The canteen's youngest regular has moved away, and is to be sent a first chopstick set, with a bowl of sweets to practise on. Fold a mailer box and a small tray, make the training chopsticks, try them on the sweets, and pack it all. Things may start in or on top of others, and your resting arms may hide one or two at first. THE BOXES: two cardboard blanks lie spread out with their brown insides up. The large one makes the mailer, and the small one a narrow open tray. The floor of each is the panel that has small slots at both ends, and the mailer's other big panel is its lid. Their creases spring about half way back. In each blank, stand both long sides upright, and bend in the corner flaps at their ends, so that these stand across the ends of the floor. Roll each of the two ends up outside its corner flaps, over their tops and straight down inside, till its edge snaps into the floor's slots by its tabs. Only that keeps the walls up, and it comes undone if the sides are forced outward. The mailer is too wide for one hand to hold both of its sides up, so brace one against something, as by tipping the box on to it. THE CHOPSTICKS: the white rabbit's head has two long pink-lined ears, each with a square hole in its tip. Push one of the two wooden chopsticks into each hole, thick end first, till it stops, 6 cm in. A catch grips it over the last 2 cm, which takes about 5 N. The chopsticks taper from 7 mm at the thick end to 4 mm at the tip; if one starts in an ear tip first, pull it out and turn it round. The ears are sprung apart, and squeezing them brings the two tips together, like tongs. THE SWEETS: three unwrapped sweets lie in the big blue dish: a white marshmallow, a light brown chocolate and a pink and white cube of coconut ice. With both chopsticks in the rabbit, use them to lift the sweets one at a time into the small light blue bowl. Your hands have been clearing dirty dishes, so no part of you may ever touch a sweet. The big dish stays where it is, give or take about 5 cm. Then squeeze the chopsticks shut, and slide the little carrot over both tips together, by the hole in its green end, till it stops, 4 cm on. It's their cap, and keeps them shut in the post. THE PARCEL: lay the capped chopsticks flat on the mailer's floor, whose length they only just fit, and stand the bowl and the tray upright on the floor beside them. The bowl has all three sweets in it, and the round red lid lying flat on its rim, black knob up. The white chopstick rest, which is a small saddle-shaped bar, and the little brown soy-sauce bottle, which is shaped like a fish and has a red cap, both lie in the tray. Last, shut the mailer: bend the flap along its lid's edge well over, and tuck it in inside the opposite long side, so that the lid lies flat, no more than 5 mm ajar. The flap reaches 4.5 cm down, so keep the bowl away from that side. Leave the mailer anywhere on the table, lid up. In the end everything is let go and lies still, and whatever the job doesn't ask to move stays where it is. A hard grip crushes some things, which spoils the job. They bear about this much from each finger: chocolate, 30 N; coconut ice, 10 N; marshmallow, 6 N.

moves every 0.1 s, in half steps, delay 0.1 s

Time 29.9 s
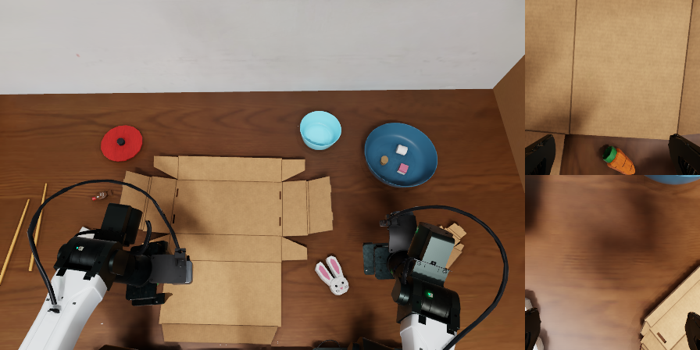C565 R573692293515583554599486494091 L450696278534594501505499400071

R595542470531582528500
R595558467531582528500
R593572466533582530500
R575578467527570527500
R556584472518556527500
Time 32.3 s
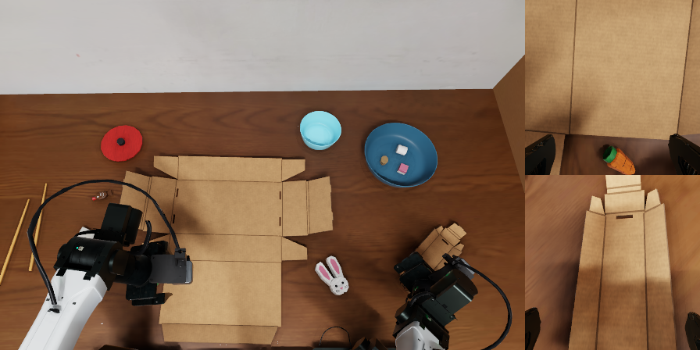C565 R600713285543570557567517428091 L450696278534594501505499400071

R503498500
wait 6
R504506499
R508514497
R507522496500502500500
R500530494
R496534493
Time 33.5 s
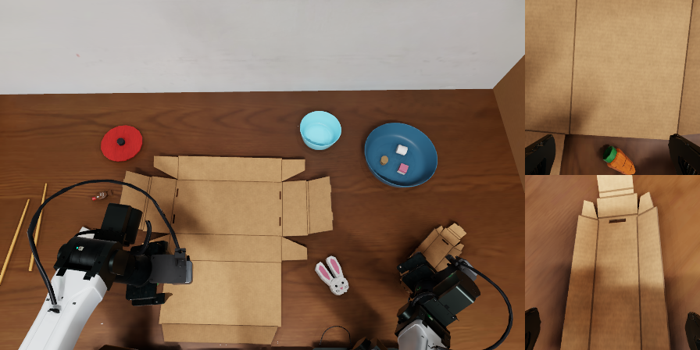C565 R602715285544570557566518427091 L450696278534594501505499400071

R494534494
R490528499
R486524503
R486516506496500499500
R483512509
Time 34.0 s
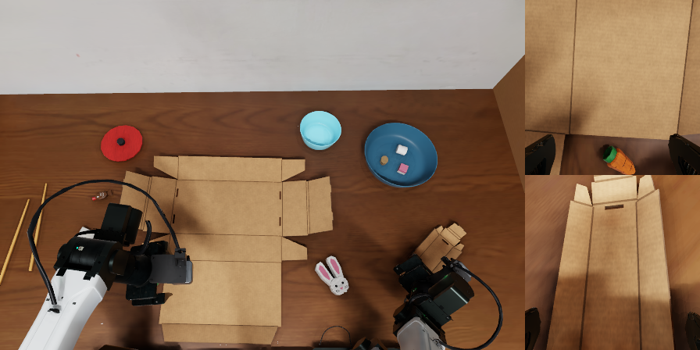C565 R601719286543570557566518427091 L450696278534594501505499400071

R487510504493504496500
R493510501491506494500
R496512499490508493500
R497510497490510490500
R499508496490510490500
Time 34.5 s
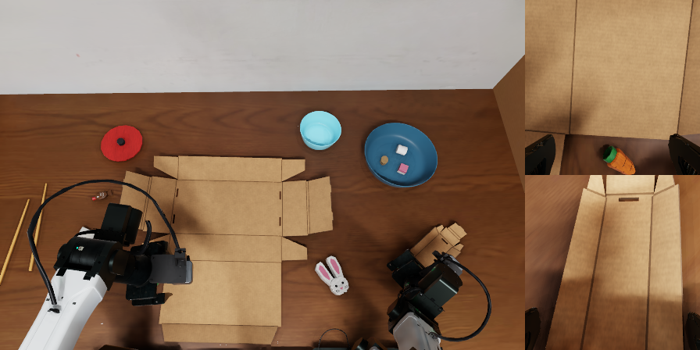C565 R599720288544571555567514427091 L450696278534594501505499400071

R500510494487512490500
R500510494487512490500
R501506496489512489500
R504502499490512487500
R506500500491512489500
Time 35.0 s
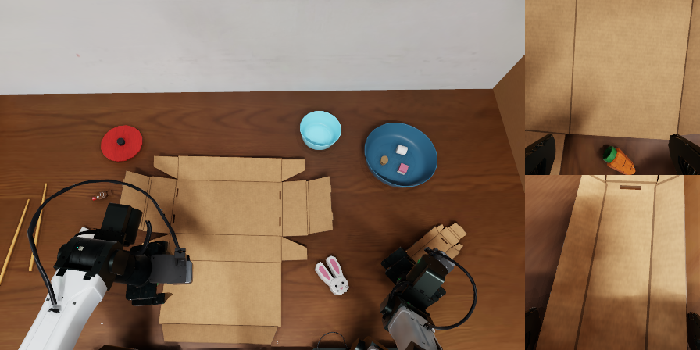C565 R597723288549573548566505425091 L450696278534594501505499400071

R508496500496510490500
R510494501499510493500
R508492503500508494500
R507492504501506496500
R507492504
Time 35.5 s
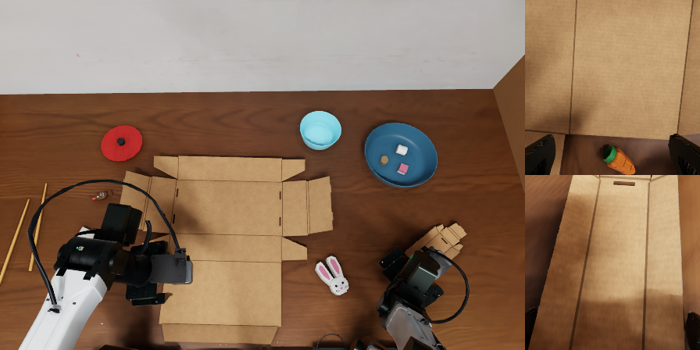C565 R597723288553573544564501423091 L450696278534594501505499400071

R506492506
R506492506
R506492506
R506492506
R506492506
R506492506
R506492506
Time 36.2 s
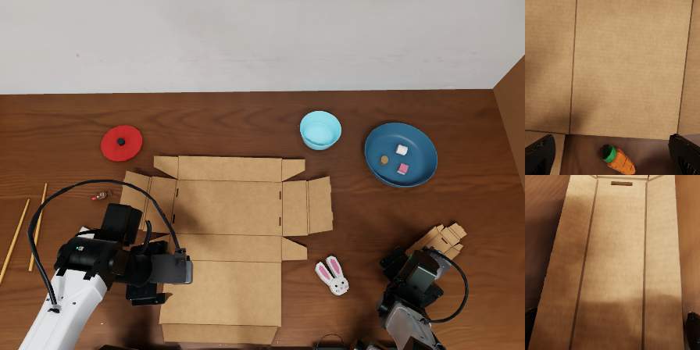C565 R597723288554572543563501422091 L450696278534594501505499400071

R506492506
R504494507
R503494506
R503494506
R503494506
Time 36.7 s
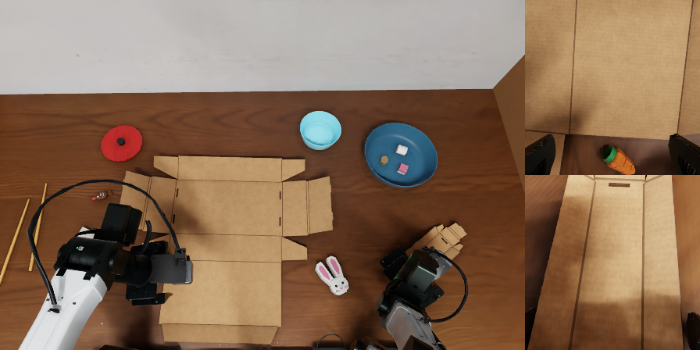C565 R598723288554572543562500422091 L450696278534594501505499400071

R503494506
R503494506
R503494506
R503494506
R503494506
R501496504
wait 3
R500498500500500500492
R500498500500500500492
hold
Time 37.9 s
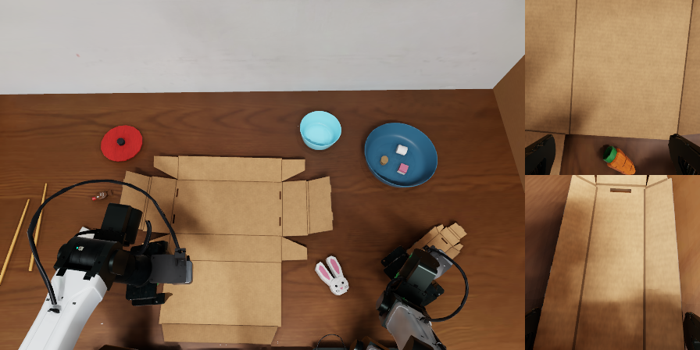C565 R598722288555572543562500422086 L450696278534594501505499400071

hold
hold
hold
R499502499499498501491
R499502499500498500491
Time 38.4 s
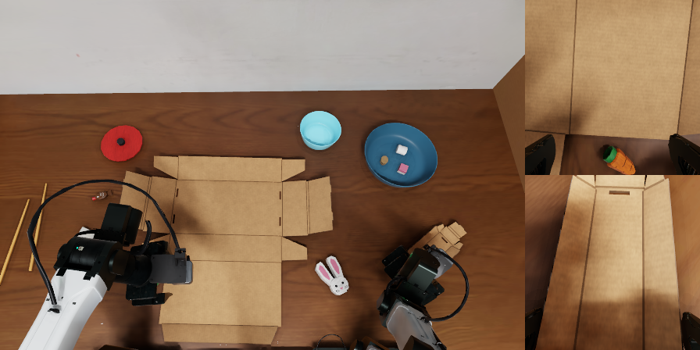C565 R598722289555571544562500421083 L450696278534594501505499400071

R497504497499498501494
R496508496
R496506496
R496506496
R497506494499498501491
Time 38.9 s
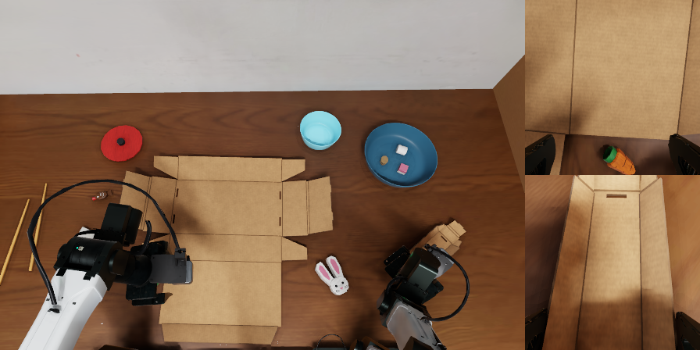C565 R598722289555571544562500421077 L450696278534594501505499400071

R497504492499498501491
R497504492496498501489
R497504492496498501492
R497504492497498503489
R500504492499498501492
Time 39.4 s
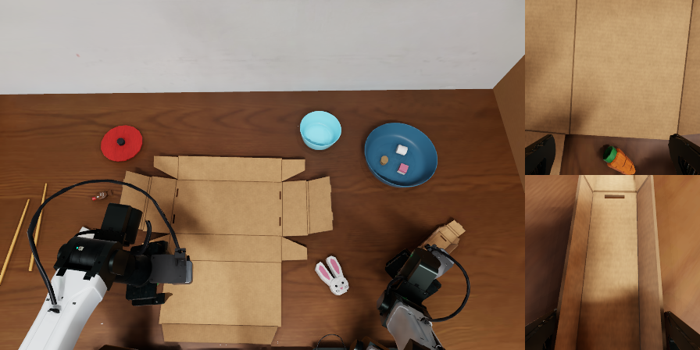C565 R598721289555571544562500421061 L450696278534594501505499400071

R499504493499498501487
R499504493499498501490
R499504493499498501495
R499504493
R499504493
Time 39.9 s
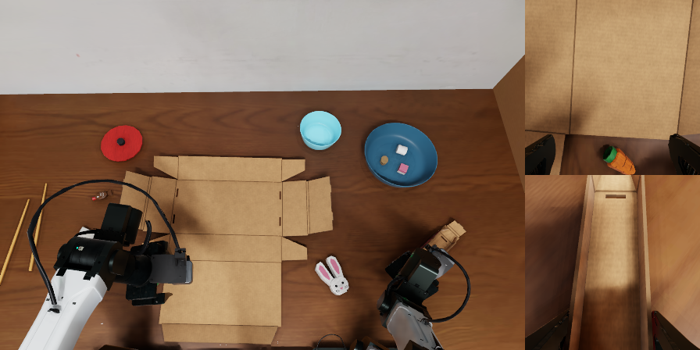C565 R598721289555571544562500421047 L450696278534594501505499400071

R499504493
R499504493
R499504493
R499504496
R497504497
R496506496
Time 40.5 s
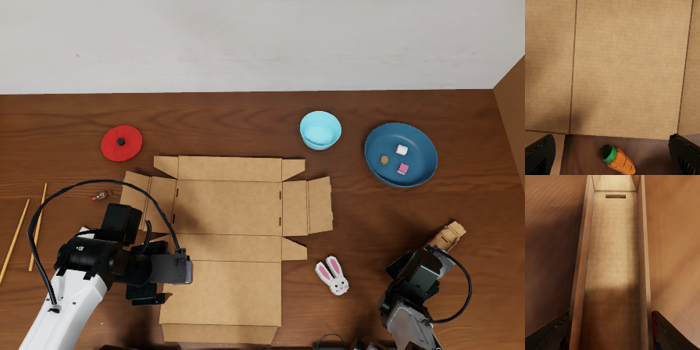C565 R599721288555571544562501421047 L450696278534594501505499400071

R497504494
R497504494
R497506494
R499506496
R497506494
R497506494
R497506494
R497506494
R497506494
R497506494
R497506497
R497504497
R497504497
R497504497
R497504497
R497504497
R497504497
R497504497
R497504497
R499504499
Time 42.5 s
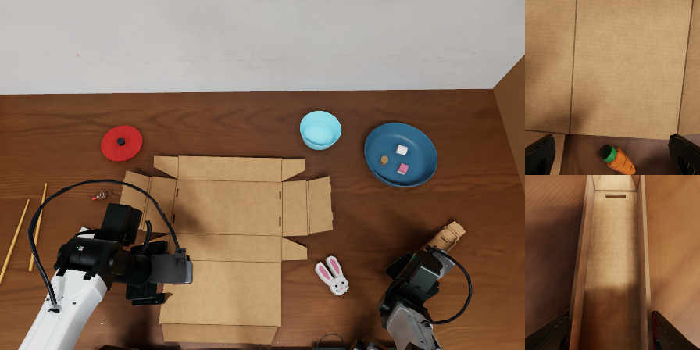C565 R598721288555571544562501422047 L450696278534594501505499400071

R499482499
R499458499
R500436506
R507416521508500494500
R489402531513480493500
R463398528513460493500
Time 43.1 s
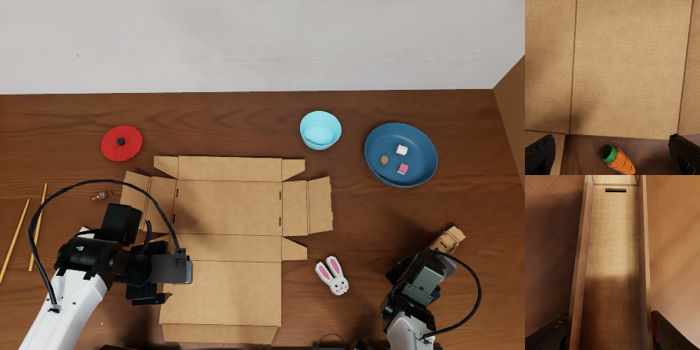C565 R595717284552576540563498422047 L450696278534594501505499400071

R438402531513442493500
R422408536514432494500
R412420534513428496500
R407426531511426497500
R404432529511424497500
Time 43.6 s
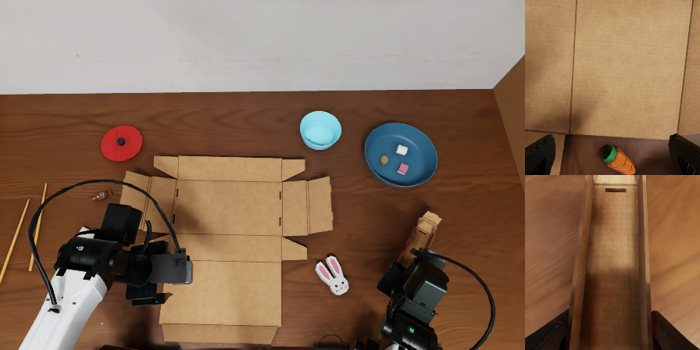C565 R582705283535575556585500447047 L450696278534594501505499400071

R403432527513424496500
R400440522513424496500
R400442519513424496500
R400446516513426499500
R398450514513426499500
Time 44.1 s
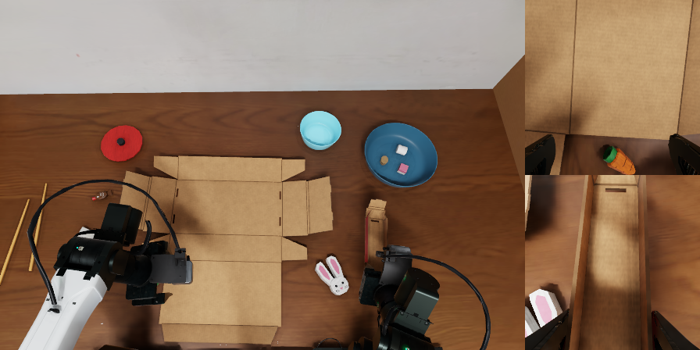C565 R563700284506574567600501490047 L450696278534594501505499400071

R397454510513426499500
R397458507511428500500
R398464506513430501500
R398470503510430501500
R398478503508430503500
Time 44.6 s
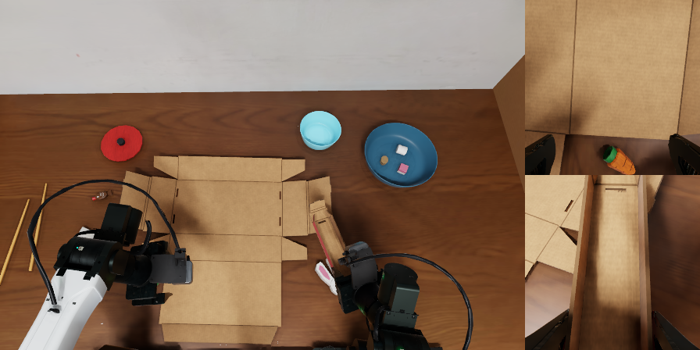C565 R543698284474573563593501537047 L450696278534594501505499400071

R400482502507432504500
R398486500507432504500
R398492497507432504500
R400498496506432503500
R400504493504432504500
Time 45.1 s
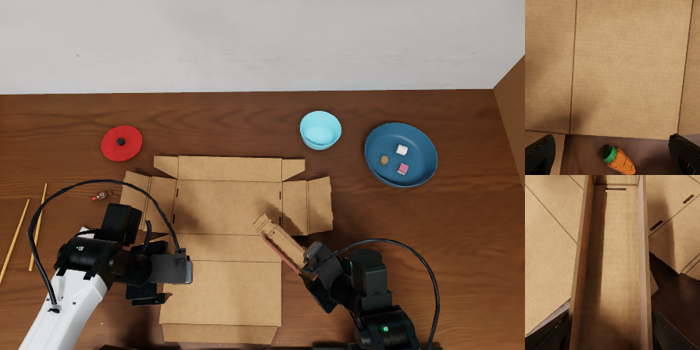C565 R524700283448572546567501574047 L450696278534594501505499400071

R400508493504430504500
R398508495506430506500
R395510498507430507500
R394516499509430508500
R402522499507432510500 L514512500
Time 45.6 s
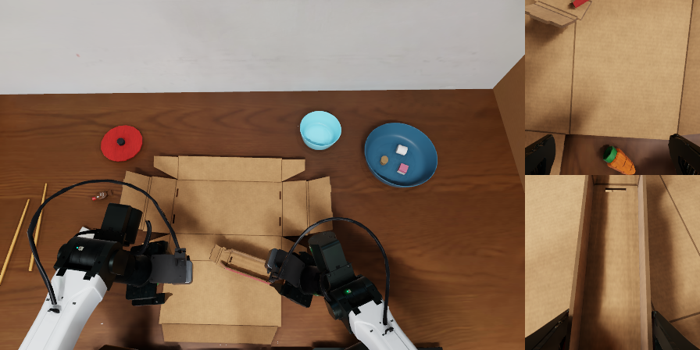C565 R506709280435574517529504596047 L450696278534594501505499400071

R411530499507436510500 L528522500
R434520502509454511500 L538534496
R452508506509472511500 L535546487490494501500
R467502507507484510500 L532550487489492503500
R475506509503490508500 L530550487490492504500
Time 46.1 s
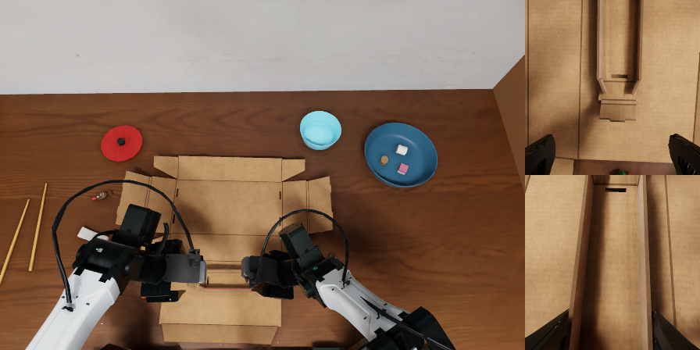C565 R495718279432573498500502600047 L457699280536593503501503400071

R480512506501492507500 L517548486490492504500
R483516503500494506500 L504550487492492506500
R486510497499494504500 L494550489492492506500
R491508492496496501500 L493552487494494506500
R493504490496496501500 L490540487494496506500
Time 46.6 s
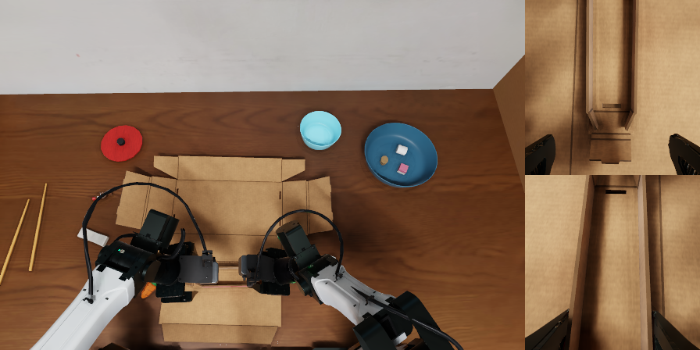C565 R493720281430572499498499600047 L462707280536593503503502400071

R493504490496496501500 L490526484494496506500
R493504490496496501500 L490518487494498506500
R493504490496496501500 L490516490496498504500
R493504490496496501500 L490514490496498504500
R493504490496496501500 L491514489496498504500
R493504490496496501500 L491514489496498504500
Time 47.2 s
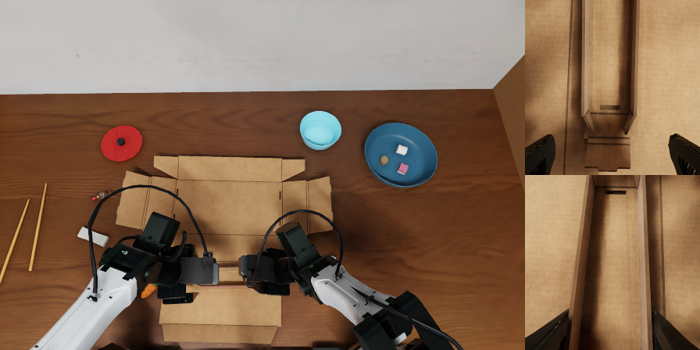C565 R493720281430572499498499600047 L462709280536593502503501400071

R494504492 L491514489496498504500
R496502496 L491514489496498504500
R497502497 L491514489496498504500
L491514489496498504500
L491514489496498504500
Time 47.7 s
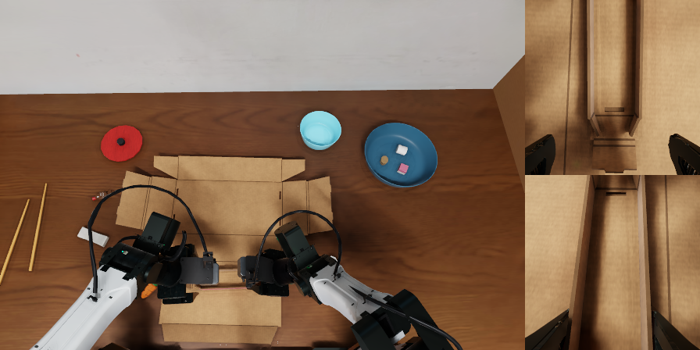C565 R492720281430571497497500600047 L462709280536593502503501400071

L491514489496498504500
L493512493
L494508497
L497504500
L497504500
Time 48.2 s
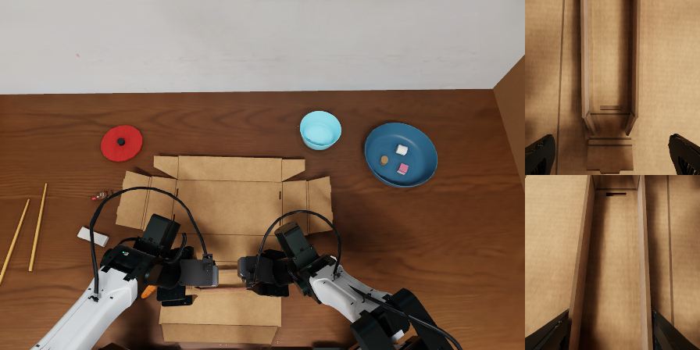C565 R492721280429571496496501600047 L461711278535594501504499400071

L497504500
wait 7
L499510501
L497520503
L497526500
L496526499
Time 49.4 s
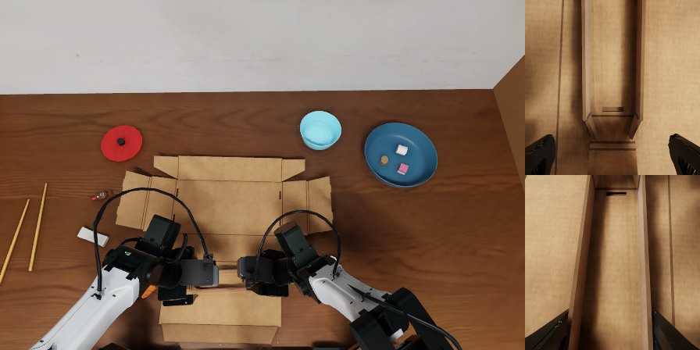C565 R492721280429571496496502600047 L461713279535594501504499400071

L496516501
L496514501
L497514503
L497514500
L496516499
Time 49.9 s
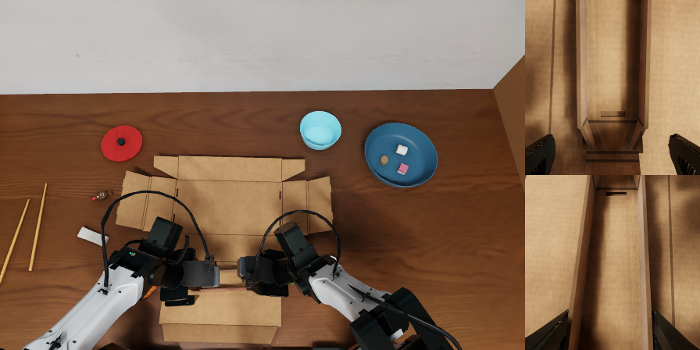C565 R492721280429571496496502600047 L461717279534594500504499400071

L496516501
L497516500
L497510500
L496504501
hold
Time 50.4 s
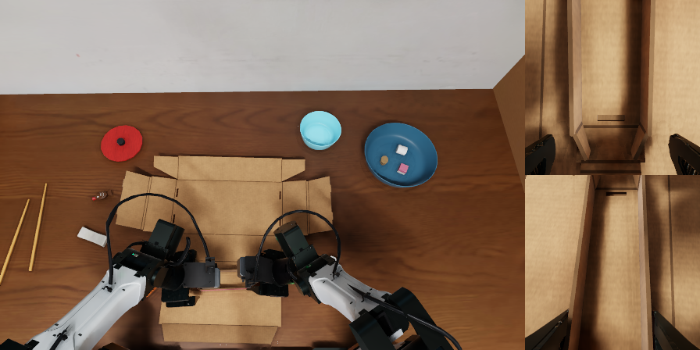C565 R492721280429571496496502600047 L461720278534594500504499400071

hold
L497498503
L497498503
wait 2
L499498501501500501484
L499498501501500501484
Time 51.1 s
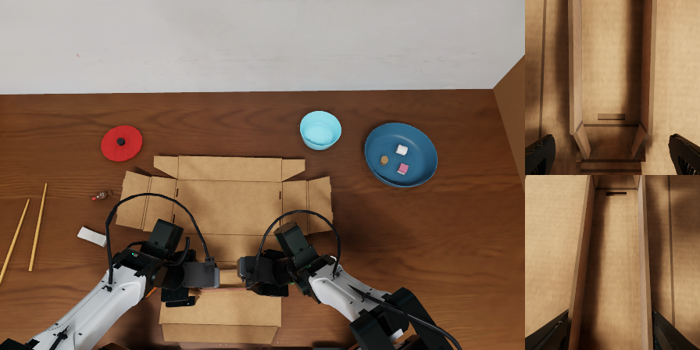C565 R492721280429571496496502600047 L460720279534594500505499400068

L499498501501500501492
hold
hold
hold
L501498501501500499484
L501498501501500499484
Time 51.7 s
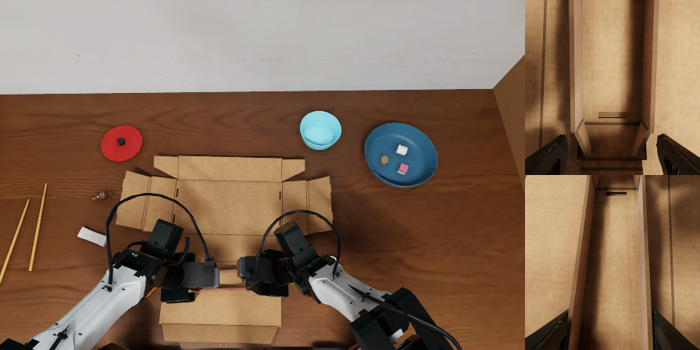C565 R492721280429571496496502600047 L460720279534594500505499400052

L501498501500500500492
hold
hold
hold
L503498500500500497484
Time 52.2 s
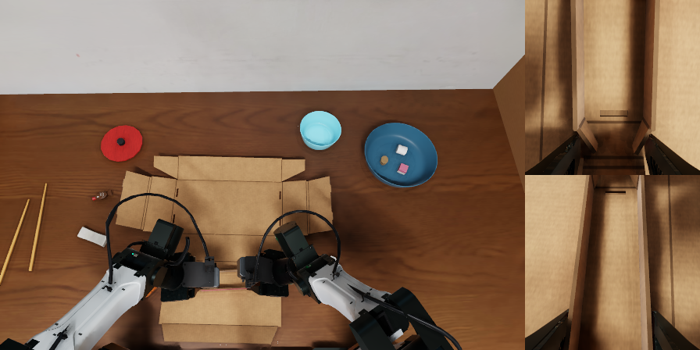C565 R492721280430571496496501600047 L460720279533594501505499400040

L503498500500500497484
L503498500500500497492
hold
hold
hold
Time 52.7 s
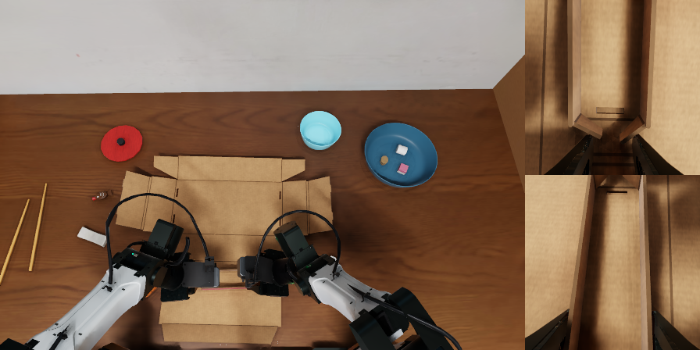C565 R492721280430572497496501600047 L460720279533594501505499400025

L503498500500500497489
L503498500500500497489
L504498499500500497495
L504498499
hold
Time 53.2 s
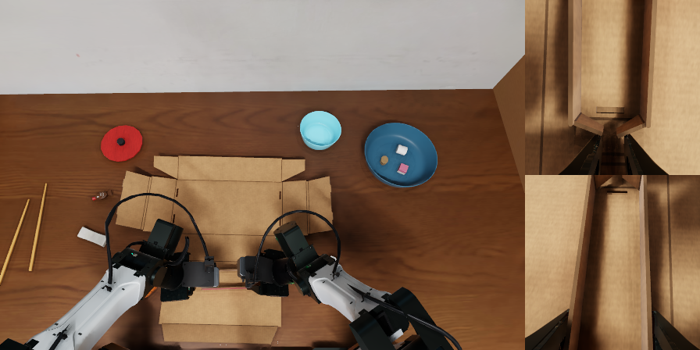C565 R492721280430572497496501600047 L460720279533594501505499400014

hold
hold
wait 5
L507498501
L516498501
L513500501
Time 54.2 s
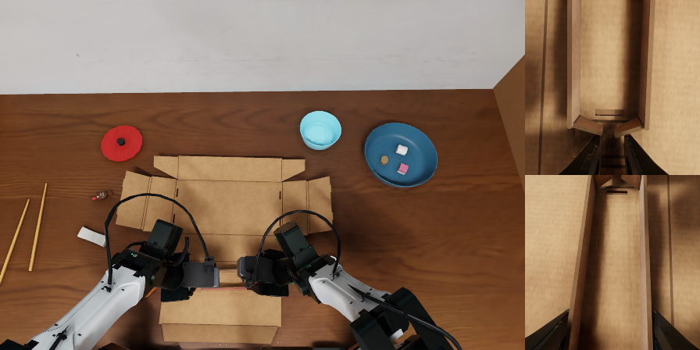C565 R492721280430571497496501600047 L460720279534594501505499400014

L508500503
L499492501
L492484500
L490468501500500503507
L493456507501502501507
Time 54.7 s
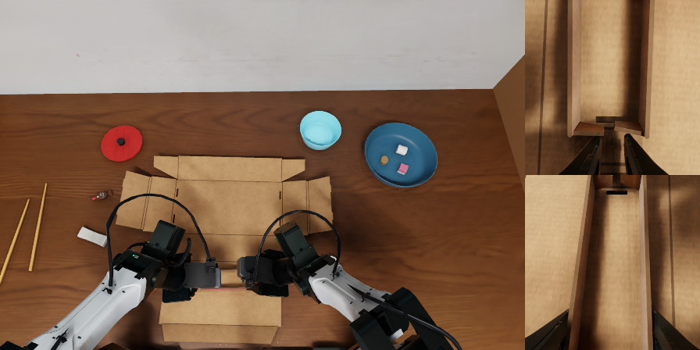C565 R492721280430571496496502600047 L461719278534594500505498400016

L497444517506502500513
L500438523508502500509
L499454521508502500500
L499470521507502501500
L497484517
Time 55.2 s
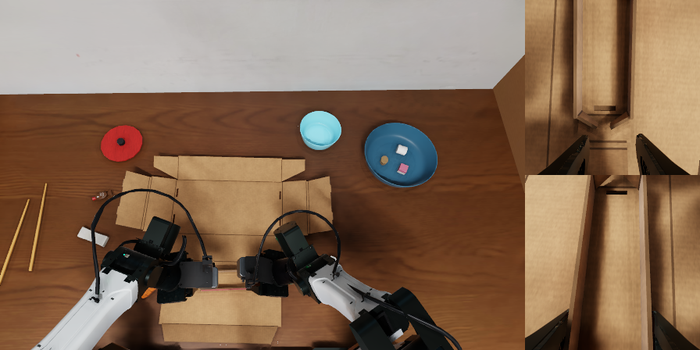C565 R492721280429571496496502600047 L461712277535594499505497400029

L497486517
L497488517
L497488514
L497488514
L497488514
L497488514
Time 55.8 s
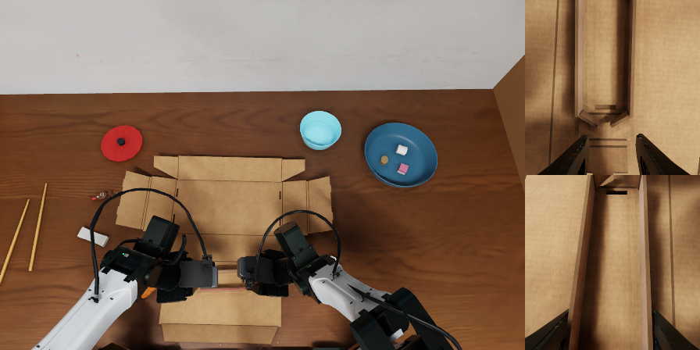C565 R492721280430571496496501600047 L461711277535594500505498400029

L497488514
L496492513
L494498509
L493502504
L494504503
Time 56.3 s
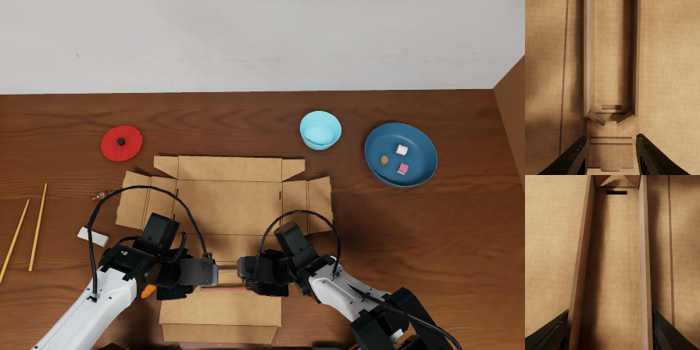C565 R492721280430571496496501600047 L461709279536593501504499400029

L494504503
L494504503
L494504503
L494504503
L494504503
L494504503
L496504501
L497502500
hold
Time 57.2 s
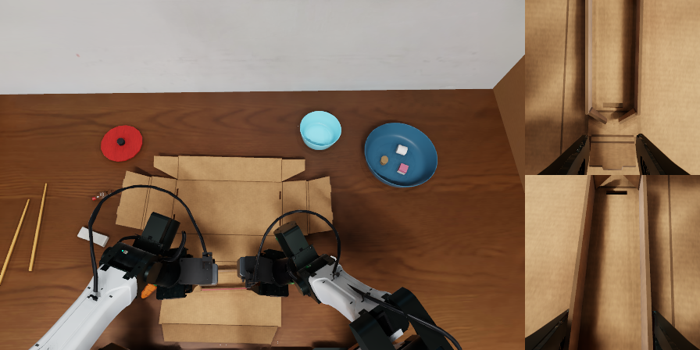C565 R492721280430571496496501600047 L461710279535594501504499400029

hold
hold
L490502499487476496500
L480506497473454490500
L477508497463436483491
L483506494459428479491
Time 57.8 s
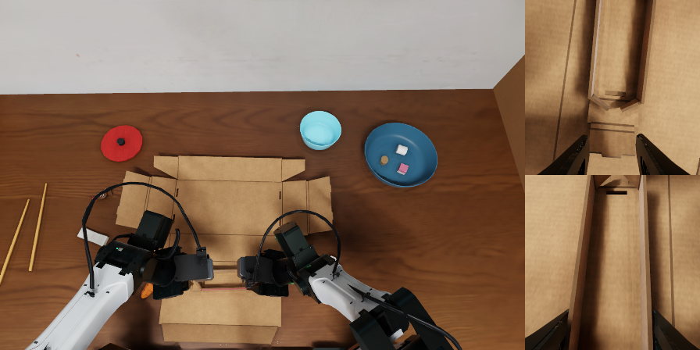C565 R492721280430571496496501600047 L457711280535594499517493402027

L489506492456426476495
L490506487455424475500
L490508484452422475493
L490510482450422473493
L490514479449422475500
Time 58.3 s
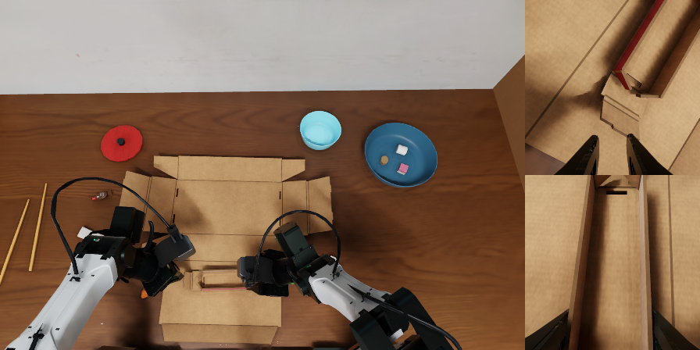C565 R492721280430571496496501600047 L451711281546589498558468425016

L490514476448422473500
L493514476448422473495
L494514477449422472495
L499516479450428473500
L501518482455432475500
